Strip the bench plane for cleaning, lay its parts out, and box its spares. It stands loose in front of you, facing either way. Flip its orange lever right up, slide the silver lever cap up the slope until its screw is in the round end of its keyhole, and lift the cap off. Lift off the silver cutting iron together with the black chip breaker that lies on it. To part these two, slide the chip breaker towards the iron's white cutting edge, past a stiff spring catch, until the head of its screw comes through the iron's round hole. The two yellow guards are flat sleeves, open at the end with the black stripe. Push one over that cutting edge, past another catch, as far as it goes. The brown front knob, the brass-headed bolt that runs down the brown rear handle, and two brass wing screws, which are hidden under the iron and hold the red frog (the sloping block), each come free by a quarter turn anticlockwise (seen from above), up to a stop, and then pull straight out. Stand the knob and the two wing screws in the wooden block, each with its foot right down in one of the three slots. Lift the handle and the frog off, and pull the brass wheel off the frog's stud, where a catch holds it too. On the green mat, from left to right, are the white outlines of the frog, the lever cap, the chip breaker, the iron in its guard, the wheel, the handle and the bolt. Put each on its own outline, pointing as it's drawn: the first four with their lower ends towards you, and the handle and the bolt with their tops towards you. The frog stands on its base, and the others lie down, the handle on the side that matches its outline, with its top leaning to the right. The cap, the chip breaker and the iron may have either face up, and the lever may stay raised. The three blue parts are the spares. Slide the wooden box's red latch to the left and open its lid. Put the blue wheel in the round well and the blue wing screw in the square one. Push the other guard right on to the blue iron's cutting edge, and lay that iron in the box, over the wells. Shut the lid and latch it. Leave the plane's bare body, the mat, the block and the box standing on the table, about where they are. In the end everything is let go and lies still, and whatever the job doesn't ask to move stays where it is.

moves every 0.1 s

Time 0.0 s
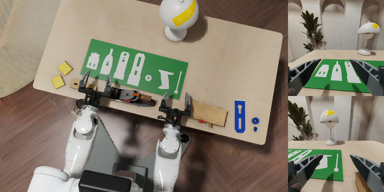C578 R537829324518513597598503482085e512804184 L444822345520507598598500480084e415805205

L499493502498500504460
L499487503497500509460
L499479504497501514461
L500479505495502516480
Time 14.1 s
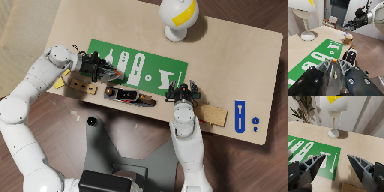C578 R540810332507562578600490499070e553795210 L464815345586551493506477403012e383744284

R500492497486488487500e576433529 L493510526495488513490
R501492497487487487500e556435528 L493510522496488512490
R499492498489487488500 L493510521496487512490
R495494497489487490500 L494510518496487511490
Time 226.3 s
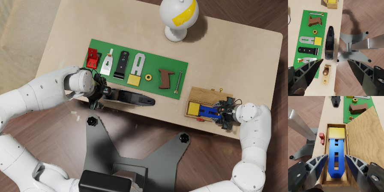C578 R578838299452586516521494598056e582743227 L454801312525597497486500401071e380703273

R506475499
R502474504501500498500
R498473508502500496500
R487471521503499495500
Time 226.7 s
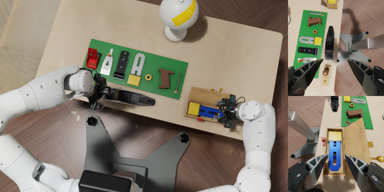C578 R579829301456588517521492597056e584739223 L454801312525597497486500401071e380703273

R481472530504500493500
R477477532504500494500
R480484526503500495500
R485490520503499496500
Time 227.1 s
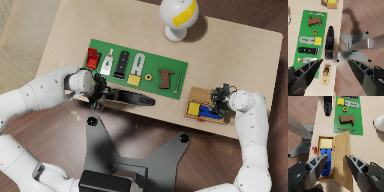C578 R571821312464591521521487597056e583736226 L454801312525597497486500401071e380703273

R488492516502499497500
R491498512501500497500
R492501511e498505504
R493503508501500498500e499506503
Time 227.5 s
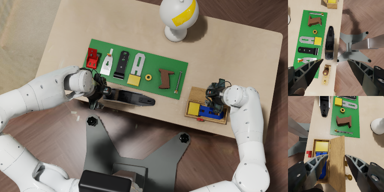C578 R568821317467592522521484596056e582736229 L454801312525597497486500401071e380703273

R494503506
R495502505501500499500
R496502506
R495503505501500498500
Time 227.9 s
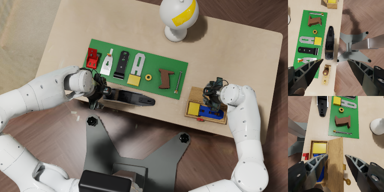C578 R567822320469592524521482596056e582737230 L454801312525597497486500401071e380703273

R496502505
R497501502
hold
hold
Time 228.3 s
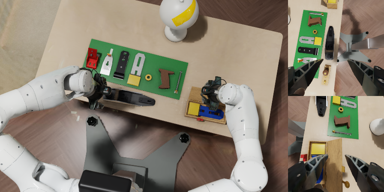C578 R566822321470592524521482596056e581737231 L454801312525597497486500401071e380703273

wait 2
R497509502
R494518505
R493520502
R495517499
